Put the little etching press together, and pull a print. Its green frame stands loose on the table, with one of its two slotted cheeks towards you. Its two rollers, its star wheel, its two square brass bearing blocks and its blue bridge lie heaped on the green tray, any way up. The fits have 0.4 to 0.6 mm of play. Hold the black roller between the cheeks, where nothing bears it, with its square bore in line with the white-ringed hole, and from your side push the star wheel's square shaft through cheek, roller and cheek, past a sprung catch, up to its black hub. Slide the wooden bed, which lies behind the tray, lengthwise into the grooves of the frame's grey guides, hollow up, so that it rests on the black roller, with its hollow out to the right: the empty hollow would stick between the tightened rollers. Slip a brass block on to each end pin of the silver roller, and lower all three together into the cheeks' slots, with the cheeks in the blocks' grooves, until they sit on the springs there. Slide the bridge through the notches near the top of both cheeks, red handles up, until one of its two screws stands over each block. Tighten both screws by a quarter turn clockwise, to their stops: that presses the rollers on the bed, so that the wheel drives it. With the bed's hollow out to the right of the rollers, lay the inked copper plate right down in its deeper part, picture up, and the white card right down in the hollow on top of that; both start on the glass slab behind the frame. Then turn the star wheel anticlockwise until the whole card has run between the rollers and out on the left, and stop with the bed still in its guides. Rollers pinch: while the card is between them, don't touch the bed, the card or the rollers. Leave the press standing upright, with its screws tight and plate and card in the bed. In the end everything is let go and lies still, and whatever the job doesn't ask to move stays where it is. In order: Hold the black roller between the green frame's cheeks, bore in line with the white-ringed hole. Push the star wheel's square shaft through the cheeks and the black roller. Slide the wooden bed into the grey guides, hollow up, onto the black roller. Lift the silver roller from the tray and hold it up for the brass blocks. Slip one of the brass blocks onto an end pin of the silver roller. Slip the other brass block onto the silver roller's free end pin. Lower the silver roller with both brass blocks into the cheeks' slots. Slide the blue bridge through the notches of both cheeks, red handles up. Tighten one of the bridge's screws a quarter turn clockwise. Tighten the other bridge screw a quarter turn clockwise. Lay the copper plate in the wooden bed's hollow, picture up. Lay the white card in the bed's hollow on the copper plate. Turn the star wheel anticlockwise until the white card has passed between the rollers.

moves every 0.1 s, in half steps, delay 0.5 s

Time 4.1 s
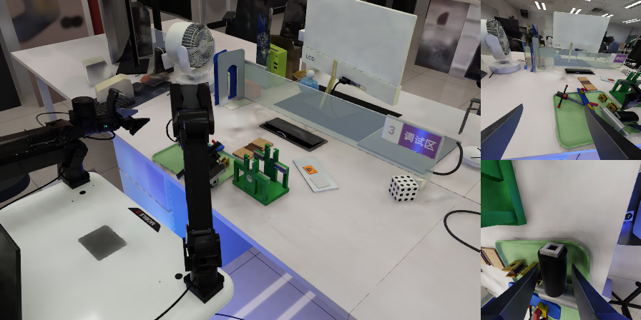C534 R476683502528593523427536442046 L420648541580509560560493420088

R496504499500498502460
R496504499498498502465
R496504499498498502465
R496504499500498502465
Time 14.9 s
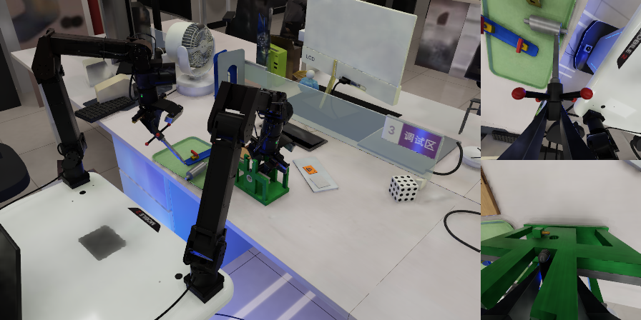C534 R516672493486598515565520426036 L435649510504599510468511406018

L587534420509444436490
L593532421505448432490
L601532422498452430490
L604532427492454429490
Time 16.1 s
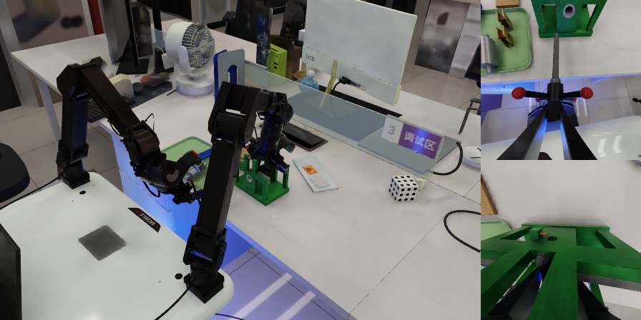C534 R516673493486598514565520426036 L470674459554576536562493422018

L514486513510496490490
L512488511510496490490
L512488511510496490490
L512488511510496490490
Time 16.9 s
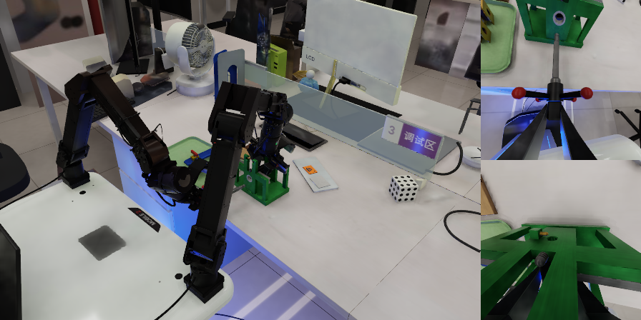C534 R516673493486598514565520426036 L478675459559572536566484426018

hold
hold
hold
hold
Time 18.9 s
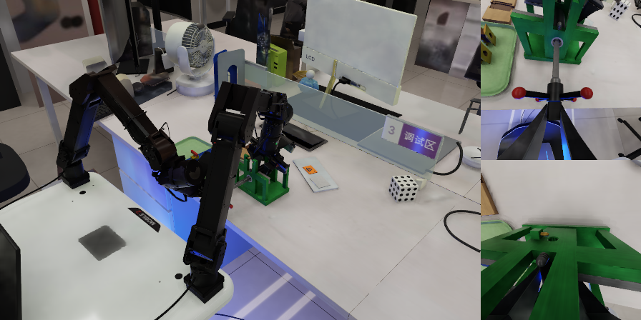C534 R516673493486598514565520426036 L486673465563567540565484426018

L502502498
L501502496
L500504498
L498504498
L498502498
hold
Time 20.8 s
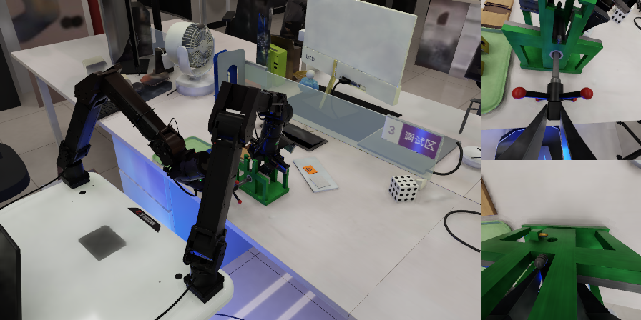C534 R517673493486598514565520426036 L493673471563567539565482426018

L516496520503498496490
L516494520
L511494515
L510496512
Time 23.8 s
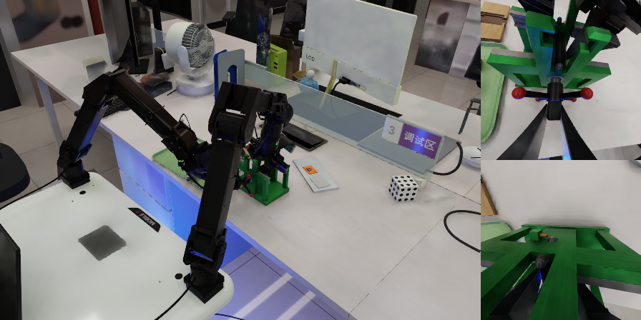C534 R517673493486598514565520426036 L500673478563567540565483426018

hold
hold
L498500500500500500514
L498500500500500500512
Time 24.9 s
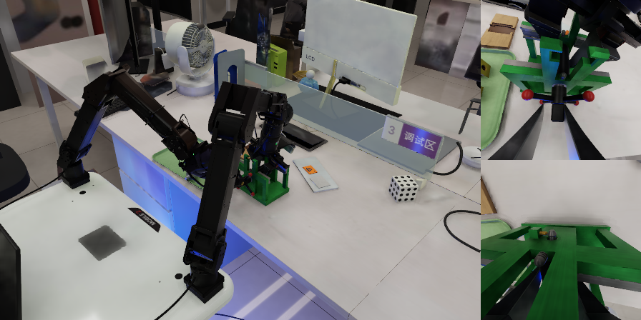C534 R516673493485598513565520426036 L500672480563564544567483428029

L467466473500502500500
L467474473515510489472
L477492483527516477472
L490506488541518467485
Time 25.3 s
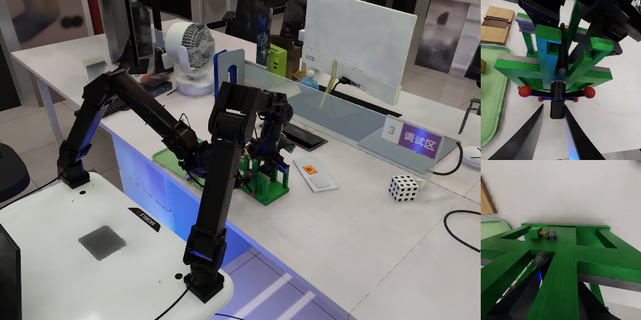C534 R516673493485598513565520426036 L500673479563566541566483427029

L500502488547518458500
L504496489547510458500
L503502486546504464500
L502502492538496473500
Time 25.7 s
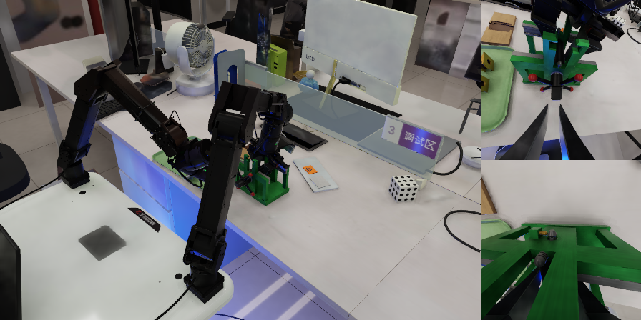C534 R516673493485598513565520426036 L494669475569560541561484422000

L502500498531492478500
L509498506519494487500
L514496511509498494500
L513496509
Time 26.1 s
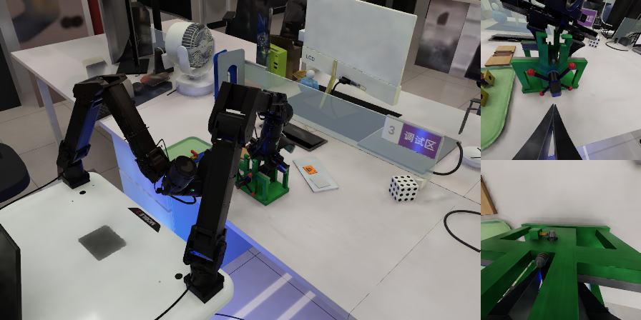C534 R516673493486598514565520426036 L493671473583529547551494414000

L506502501
L502506492
L502508492
L502508492
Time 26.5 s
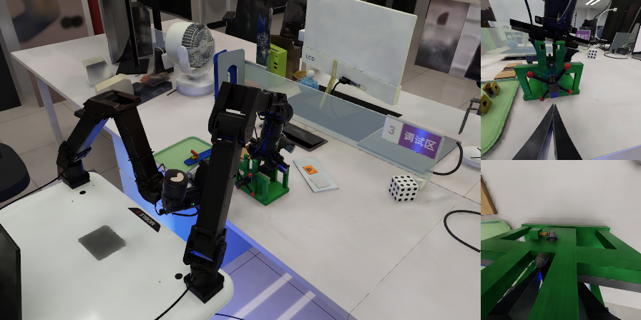C534 R516673493486598514565520426036 L495671474583514553554500416000

L502506492
L501504494
hold
hold
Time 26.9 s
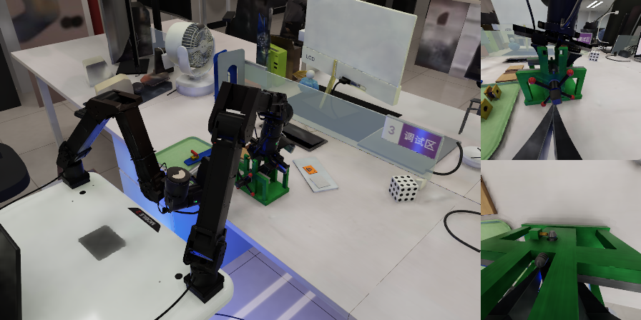C534 R516673493486598514565520426036 L495671475583513554555500416000

hold
hold
hold
L506500501
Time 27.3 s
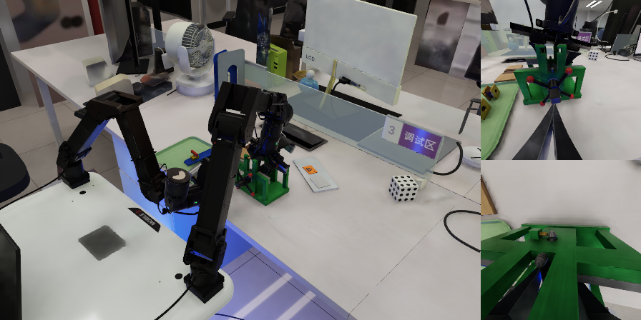C534 R516673493486598514565520426036 L495672474583514553554501416000

L511502504
L511500508
L507500514
L509498518
L511498518500496500500
L510496520
L508496522500496500500
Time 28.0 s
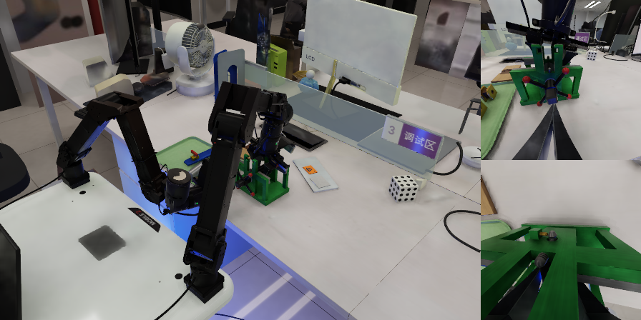C534 R516673493486598514565520426036 L497672474584513552553500415000

L508498522500496500500
L509498524500494500500
L507498524
L507498524
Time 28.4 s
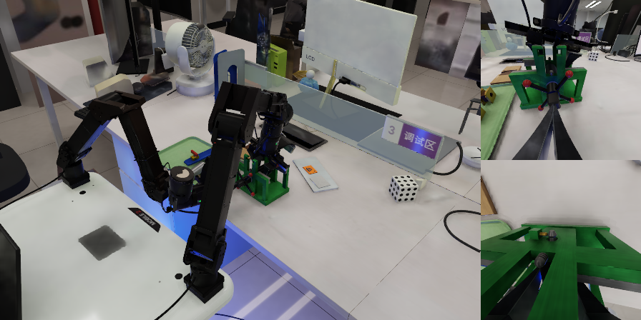C534 R516673493486598514565520426036 L498671476584513553554500416000

L507498524
L507498524
L507498524
L508498522
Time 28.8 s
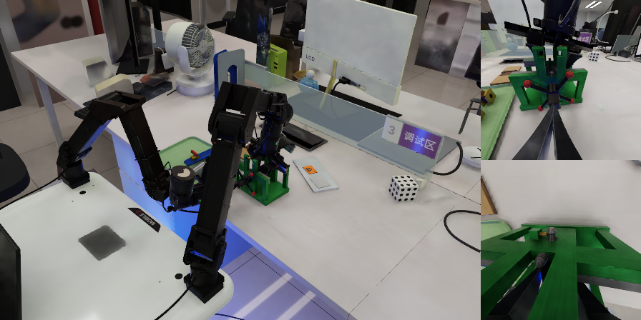C534 R516673493486598514565520426036 L499671477584513553554500416000

L508498522
L507498524
L507498524
L507498524
L507498524
L508498522
L508498522
L507498524
L507498524
R498500500500500500514 L497498514
R500500500500500500512 L487498504
R500500500500500498510 L462494507502496502500
L439490510503496507500
R500498498 L426476534503498515500
R503494496 L418470563504498523500
R505468493 L409470586502498529500
R508444489 L404474591500500533500
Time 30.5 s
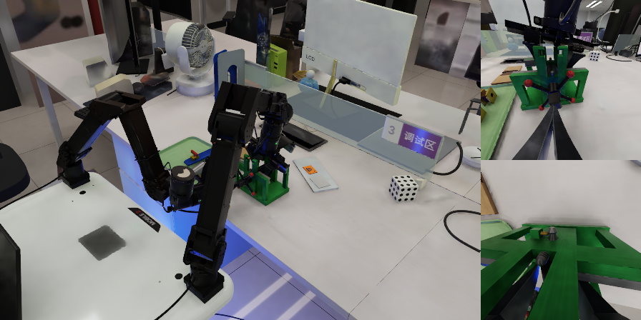C534 R516673493486598514565520426046 L496672478583514554555503416000

R502426500499498496500 L400478592495500536500
R492426509500498492500 L398480592493500537500
R469444545500494478500 L394482591489498536500
R452460576503494466500 L392484591485498536500
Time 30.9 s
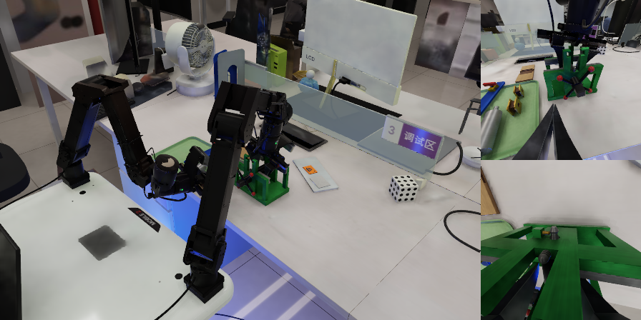C534 R516671493486598514565520427046 L481666487580523555554511416000

R445488603510496459500 L392486591479498535500
R450512608513500458500 L391488588477498534500
R465534615519504457538 L389488584473498531500
R468546618522504460538 L392484582472500529500
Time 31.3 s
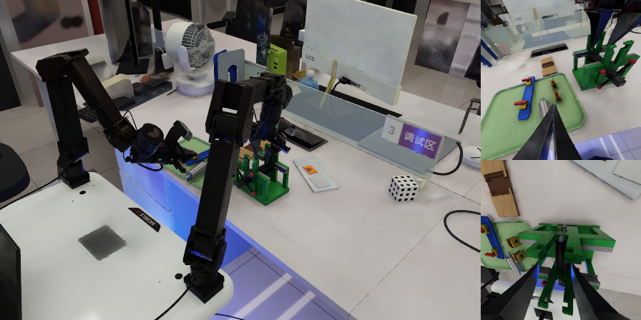C534 R515657497492598517568517428046 L462659504574541553551517416000

R483560607523504466525 L407484569471500523500
R493566595522506474506 L420490555474502517500
R511564567516506483500 L440496537479502512500
R519560547508504489500 L456494526484502509500
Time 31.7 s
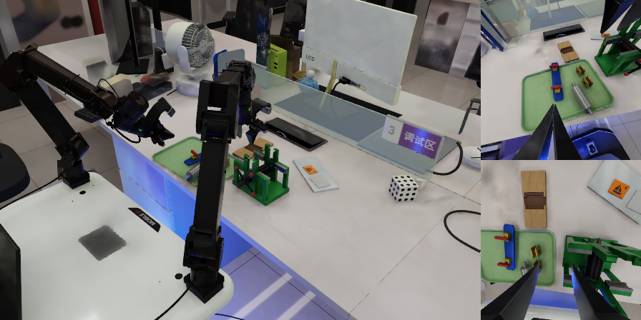C534 R503657517515596525574505433060 L443653522564561548551513415000

R521540529505504493500 L475496511489502506500
R520530520503502495500 L485498505493502503500
R514512511 L492502500
R511506506 L496500501
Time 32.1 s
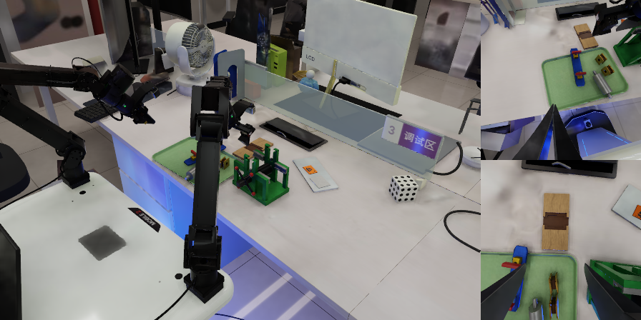C534 R499670534530589535575501433084 L428650535556573538553504415000

R507502504
R507502504
R507502504
R508502502
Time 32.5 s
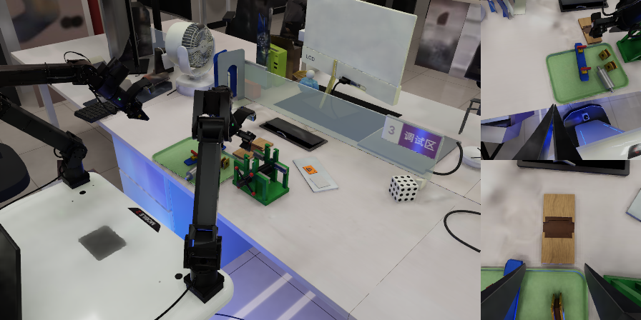C534 R501676538531588536574502433084 L425649537555576534552501415000

R506504501
R504502501
hold
hold
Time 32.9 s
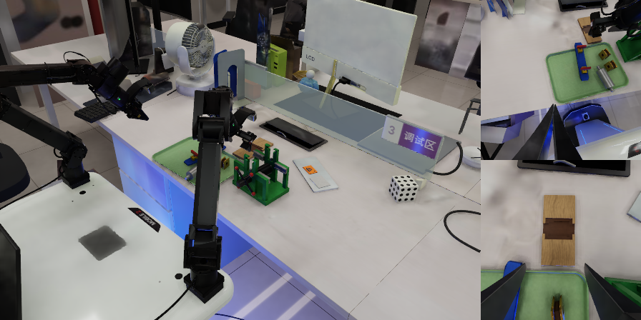C534 R501676538532587537574502433084 L425649537555576534552501415000

hold
R507514505
R512526511500502500500
R517538516
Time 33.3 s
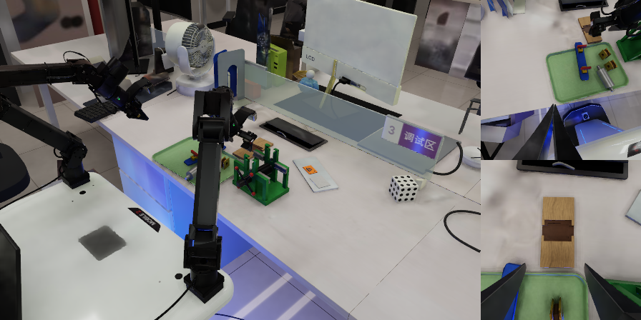C534 R502676538533587537574501432084 L424649537555577534552501415000

R518540520
R513530519
R505522513
R500514510
R500512510
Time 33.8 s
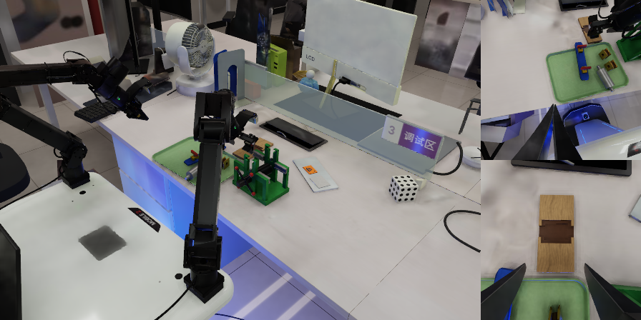C534 R504681539533587536573500432084 L424649537555577534552501415000

R501508506
R499506504
R496506499
R496506499
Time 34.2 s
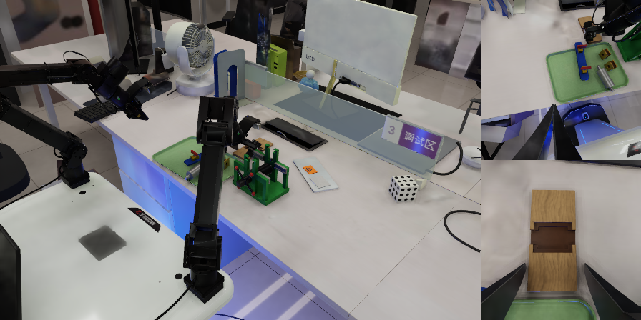C534 R506687542534587536573500431084 L424649537555577534552501415000

R496506499
R496506499
R496506499498500502460
R496506499498500502460
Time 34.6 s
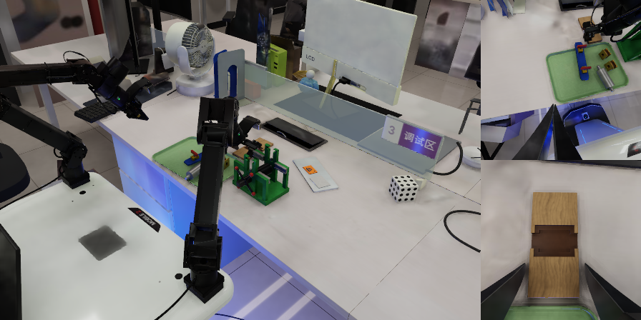C534 R507687542534586537573500431084 L424649537555577534552501415000

R496506497498500502460
R495506495498500502460
R497506495498500502460
R497504495498500502460
R497498495
R497490495
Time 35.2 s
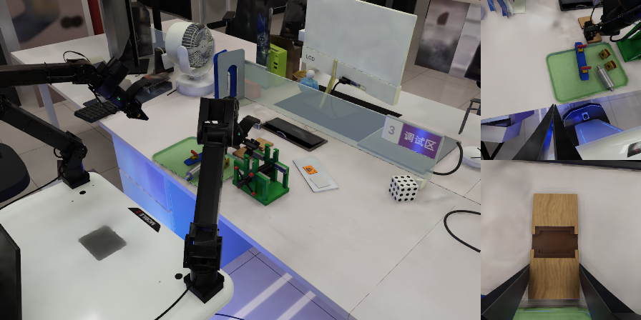C534 R507687543535586537573500431068 L424649537555577534552501415000

R497468495
R499448496
R500444500
R505442507507502497490
R506450511509502496490
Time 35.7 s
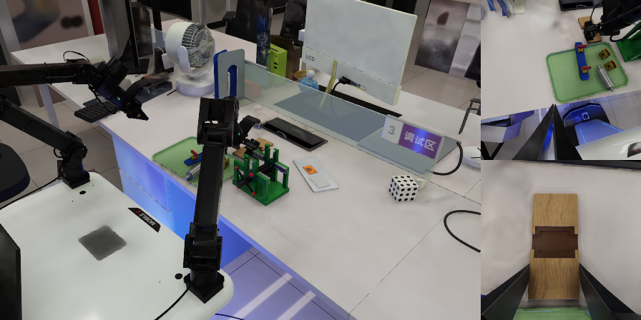C534 R507687543534587537573500431068 L424649537555577534552501415000

R508458512509502496490
R508466512509502496490
R508468512509502496490
R507466514511502496490
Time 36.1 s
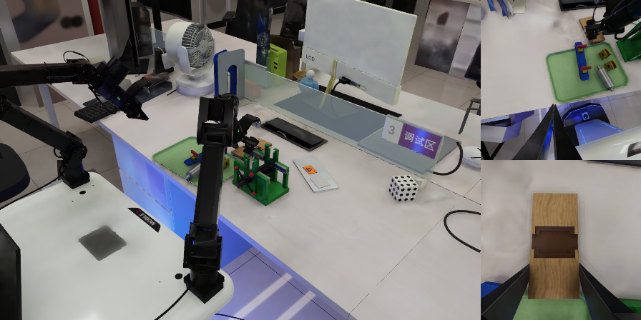C534 R505683541532589532573498432068 L424649537555577534552501415000

R507466514511502496490
R508472512509502496490
R507486507505502497490
R504494503
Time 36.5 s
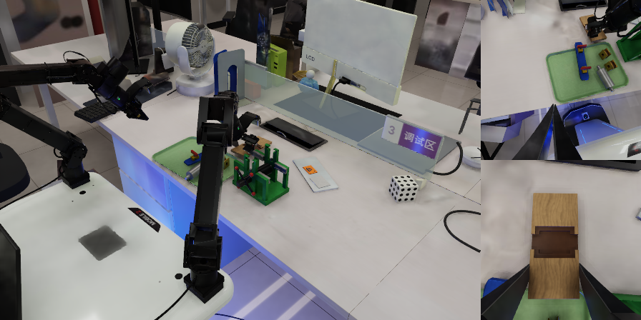C534 R505682540532589532573498432068 L424649537555577534552501415000

R502496500
hold
hold
hold
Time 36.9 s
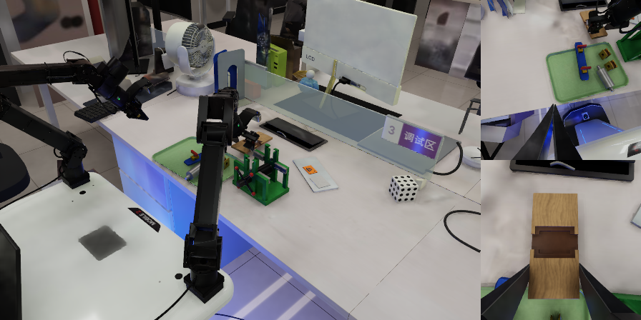C534 R506679542533588535573500432068 L424649537555577534552501415000

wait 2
R500486500
R500470498
R503434486496496499490
R504406472492492498490
R507392442484484499490
R510394418476476499490
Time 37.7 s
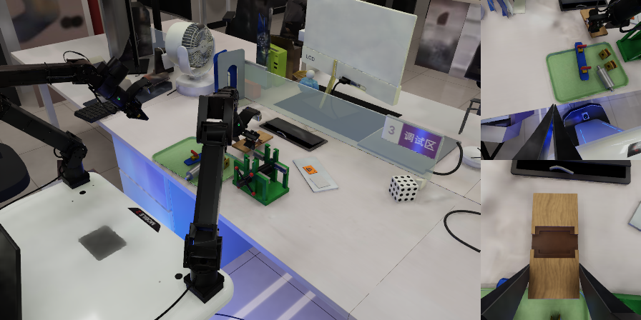C534 R506678542533587536573500431068 L424649537555577534552501415000

R512414396469468502490
R515428385467462504490
R516446379466456506490
R519458375466452507490
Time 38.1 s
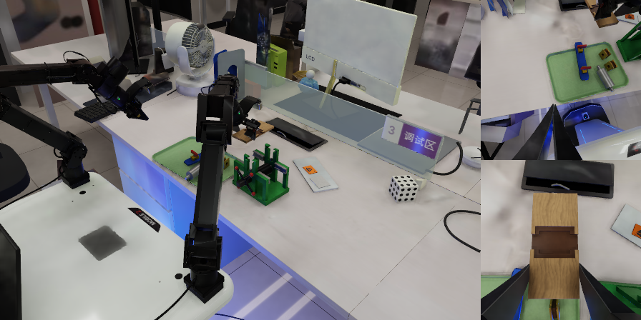C534 R507661539533587535575498434068 L424649537555577534552501415000

R521470374469448512490
R525476374473446515490
R529486377478442518490
R532492380482438521490
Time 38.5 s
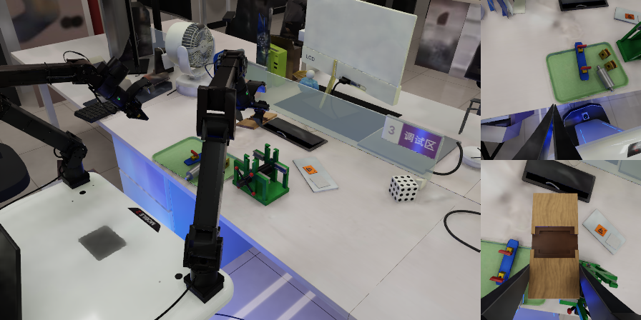C534 R511644519527593526587489451068 L424649537555577534552501415000

R537502387487436522490
R542508390493434525490
R549518400503432527490
R553526407511432529490
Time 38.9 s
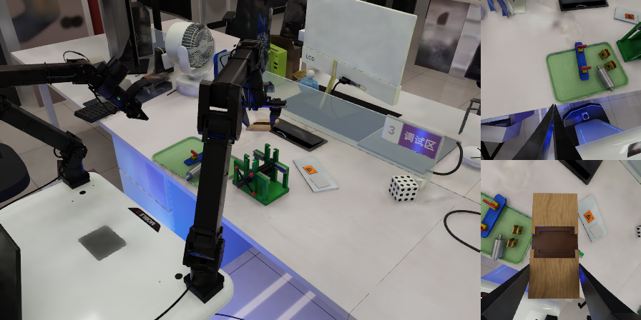C534 R517637495513597518598490481068 L424649537555577534552501415000

R561538420521434527490
R563546431528436524490
R565566448535440521490
R565578458539444518490
